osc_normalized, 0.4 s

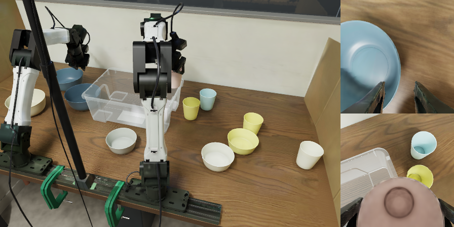R 437 -191 250, 53 -24 -81, -41 -91 1, 76. L 547 330 118, 42 26 -87, 25 -95 -17, 33. Camera -438 -412 728, 76 21 -62, 27 -96 1

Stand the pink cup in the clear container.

[0.085, 0.354, -0.474, -0.003, 0.010, 0.290, -0.31, -0.007, 0.007, -0.027, -0.002, 0.010, -0.002, 0.28]
